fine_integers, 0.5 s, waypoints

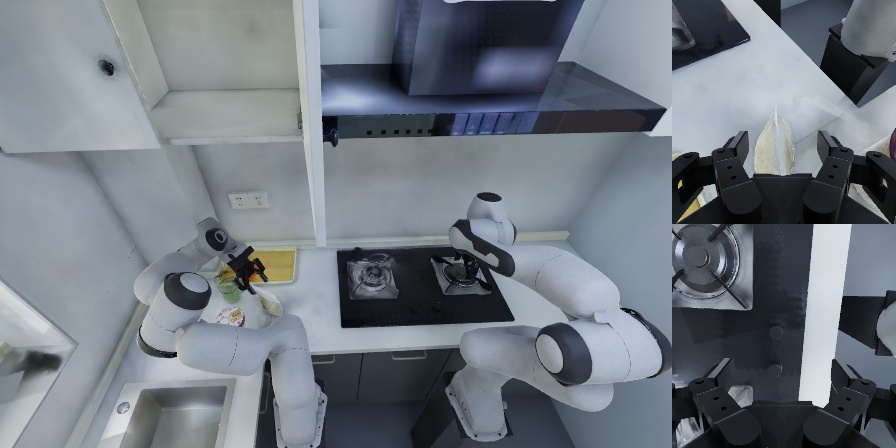R 321 -303 294, -2 -1 -100, -100 -4 2, 85. L 381 470 162, -38 -56 -74, -84 54 2, 62. Camera -384 201 1193, 73 -4 -68, -5 -100 0
32124,-30349,29430,22435,-21612,-123,8490,38087,47036,16200,11775,-21478,4325,6198

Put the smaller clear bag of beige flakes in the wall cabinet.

32119,-30348,29425,22434,-21611,-125,8492,37559,45424,11465,11420,-21744,4450,5829
